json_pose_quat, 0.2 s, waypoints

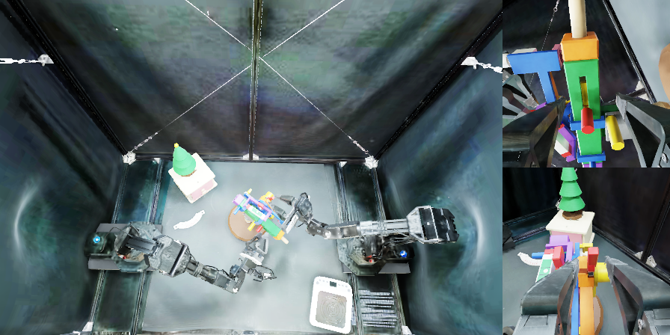R 130 -80 271, 56 81 -16, 82 -57 -1, 26. L 35 -50 134, 83 -55 0, 22 34 -91, 51. Camera -217 19 1256, 44 -1 -90, 1 -100 2
{"right": {"position": [0.130, -0.080, 0.271], "rotation": [0.302, -0.677, -0.350, -0.572], "gripper": 0.026}, "left": {"position": [0.035, -0.050, 0.134], "rotation": [0.456, -0.198, 0.680, -0.538], "gripper": 0.051}}

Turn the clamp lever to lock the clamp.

{"right": {"position": [0.132, -0.078, 0.278], "rotation": [0.308, -0.676, -0.342, -0.575], "gripper": 0.024}, "left": {"rotation": [0.456, -0.198, 0.680, -0.539], "gripper": 0.052}}
